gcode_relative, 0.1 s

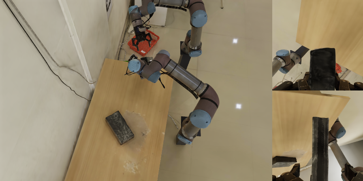R 437 5 958, -34 82 -47, -91 -16 37, 88. L 418 157 972, -23 -56 -80, 92 16 -37, 49. Camera 429 1062 2343, 3 -45 -89, -100 -8 1

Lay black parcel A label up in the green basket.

T1 G91 G1 X-0.8 Y1.6 Z-1.0
T2 G91 G1 X0.0 Y0.0 Z0.0 A0.0 B0.0 C0.0 S8.2
